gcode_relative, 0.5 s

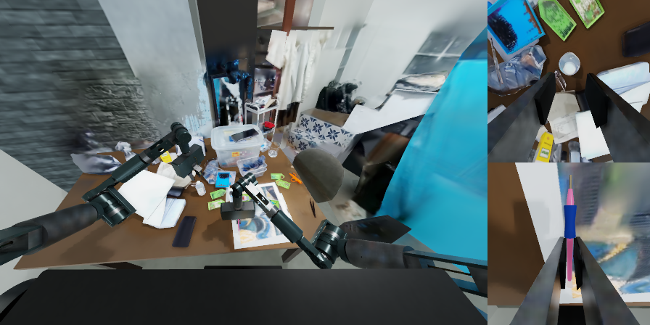R 395 25 12, -1 0 -100, 7 -100 0, 7. L 573 256 160, 0 1 -100, -90 44 1, 33. Base. Camera 108 2 721, 71 0 -70, 0 -100 0

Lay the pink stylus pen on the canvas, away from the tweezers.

T1 G91 G1 X-0.5 Y0.9 Z16.2 A0.2 B0.3 C-0.3 S20.9
T2 G91 G1 X0.0 Y0.0 Z0.0 A0.0 B0.0 C0.0 S32.3
